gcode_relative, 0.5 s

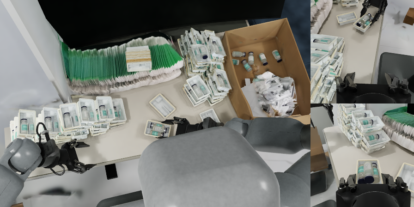R 405 -78 40, 37 79 -49, 90 -43 -1, 60. L 347 185 107, 10 -59 -80, -99 -17 0, 74. Camera -18 38 1350, 38 -9 -92, -23 -97 0

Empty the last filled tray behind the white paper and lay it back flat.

T1 G91 G1 X0.1 Y-3.8 Z4.9 A0.0 B0.0 C0.0 S57.9
T2 G91 G1 X0.0 Y0.0 Z0.0 A0.0 B0.0 C0.0 S74.9
